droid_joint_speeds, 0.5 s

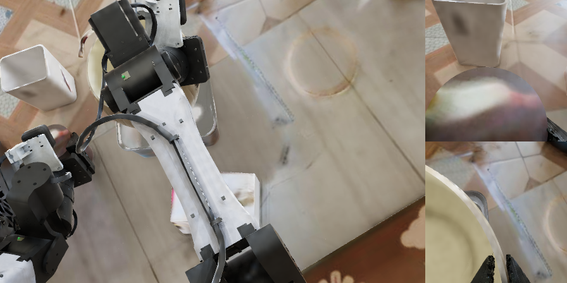R joints 32 126 126 -58 23 18, 493 -1 203, 61 -8 -79, 7 -99 15, 11. L joints -5 78 25 24 -25 -13, 366 264 110, 83 34 -45, 38 -93 0, 65. Camera 146 -198 861, 28 21 -93, 6 -98 -20

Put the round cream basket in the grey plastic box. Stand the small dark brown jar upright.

[0.03, -0.03, -0.33, 0.27, 0.07, 0.05, 1.00, -0.01, 0.07, -0.02, 0.09, -0.01, 0.00, 0.74]
